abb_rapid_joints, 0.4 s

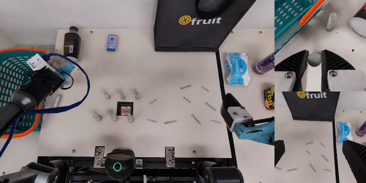R joints 1 40 -68 0 71 0, 199 -282 332, 77 2 -64, 4 -100 2, 96. L joints -15 93 -52 38 44 -83, 348 308 62, 35 35 -87, 70 -71 0, 19. Camera 107 -24 691, 29 1 -96, 1 -100 -1
T_ROB_R: MoveAbsJ [0.6,40.0,-67.5,-0.4,71.4,-0.5], vmax, fine, tool0;
T_ROB_R: g_MoveTo 95.6;
T_ROB_L: MoveAbsJ [-14.8,93.1,-52.5,37.6,43.8,-82.8], vmax, fine, tool0;
T_ROB_L: g_MoveTo 19.2;

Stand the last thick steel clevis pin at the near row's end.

T_ROB_L: MoveAbsJ [-20.2,79.6,-47.1,29.8,48.5,-63.9], vmax, fine, tool0;
T_ROB_L: g_MoveTo 0.0;
